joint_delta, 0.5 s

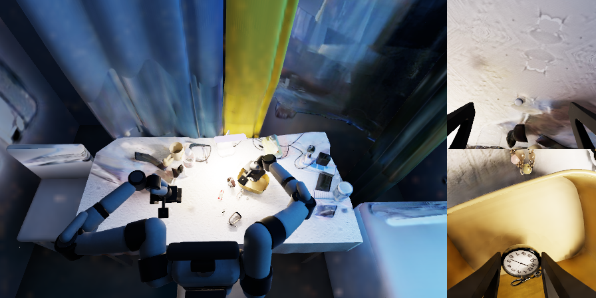R joints -52 42 -61 -74 -30 -21 -67, 484 -223 44, -3 0 -100, 71 70 -2, 37. L joints -18 82 -16 -142 -21 -47 -85, 309 192 171, 0 2 -100, -4 100 2, 89. Camera -138 -41 1267, 55 -2 -83, -2 -100 1

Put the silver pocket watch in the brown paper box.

R516480509527475494518463 L497496500505503496496500
